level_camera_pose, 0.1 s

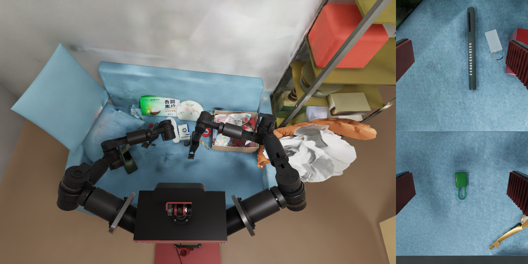R -28 1413 581, -17 98 3, 5 -3 100, 86. L -324 1390 650, -48 87 11, 28 3 96, 86. Camera 1491, 2 89 46, 100 -2 0
R493853395483598503505497600086 L419848413452587511528503596086

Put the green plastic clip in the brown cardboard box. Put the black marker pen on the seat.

L420848415450586514524498597086
